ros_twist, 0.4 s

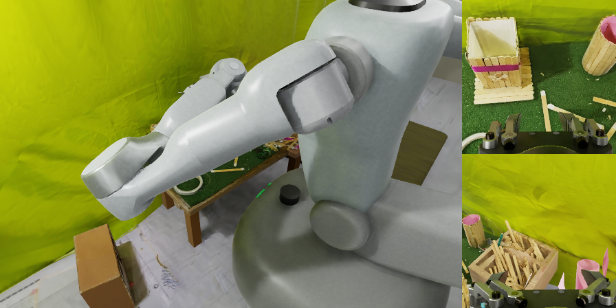R 298 -450 277, 74 32 -59, 41 -91 1, 97. L 406 56 103, 46 -10 -88, -20 -98 0, 51. Camera -182 595 687, 51 -58 -63, -75 -66 0

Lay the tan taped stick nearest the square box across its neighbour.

right_twist: {linear: {x: 0.000, y: 0.000, z: 0.000}, angular: {x: 0.00, y: 0.00, z: 0.00}}
right_gripper: {position: 0.097}
left_twist: {linear: {x: -0.005, y: -0.037, z: -0.015}, angular: {x: 0.02, y: 0.19, z: -0.01}}
left_gripper: {position: 0.046}
